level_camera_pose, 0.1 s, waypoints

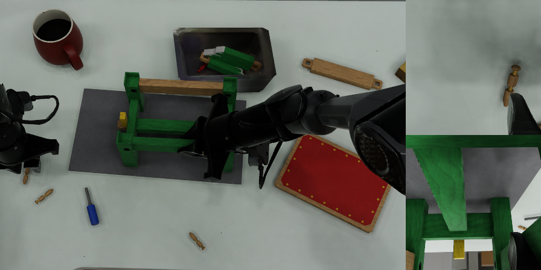R -26 868 360, -68 73 7, -9 1 -100, 14. L -308 915 344, 4 100 -4, 100 -4 4, 27. Camera 955, 0 92 40, 100 0 0
R493717340432573507491501400014 L423729336504600496600496504027

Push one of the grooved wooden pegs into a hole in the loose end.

R495718339432573506491500400000 L420731335501600499600499493028
